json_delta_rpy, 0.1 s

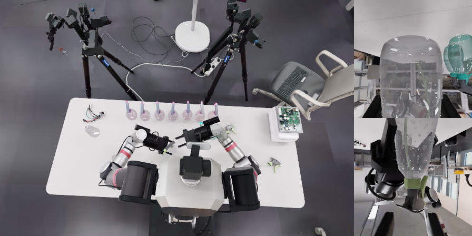R 219 53 281, -32 90 -28, -94 -34 -2, 38. L 203 99 159, -17 -84 -52, 98 -20 0, 65. Camera -6 52 1386, 32 2 -95, 5 -100 0

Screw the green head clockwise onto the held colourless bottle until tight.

{"right": {"position": {"x": 3.5, "y": 3.0, "z": 7.9}, "rotation": {"roll": -2.4, "pitch": -0.8, "yaw": 2.4}}, "left": {"grip": 0.28}}
